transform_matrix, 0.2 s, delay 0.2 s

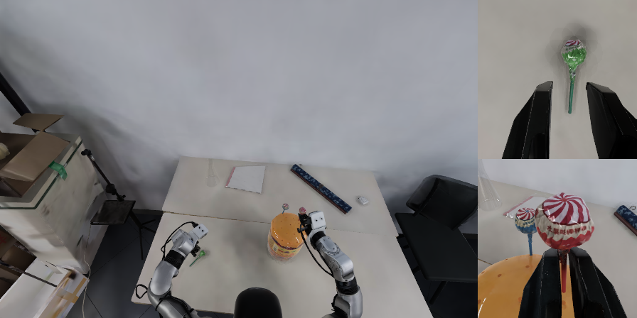R 404 -176 286, 90 36 -25, 37 -93 0, 4. L 324 242 92, 22 -22 -95, -67 -74 2, 21. Camera -57 64 1064, 69 2 -72, 6 -100 3
right matrix: 0.235 0.371 0.898 0.404 0.099 -0.928 0.358 -0.176 0.967 0.004 -0.255 0.286; gripper: 0.004
left matrix: 0.709 -0.668 0.224 0.324 -0.630 -0.744 -0.222 0.242 0.315 0.016 -0.949 0.092; gripper: 0.021

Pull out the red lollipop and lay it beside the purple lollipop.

right matrix: 0.436 0.310 0.845 0.391 0.138 -0.951 0.277 -0.223 0.889 -0.004 -0.458 0.259; gripper: 0.000
left matrix: 0.709 -0.668 0.225 0.324 -0.631 -0.744 -0.221 0.242 0.315 0.015 -0.949 0.092
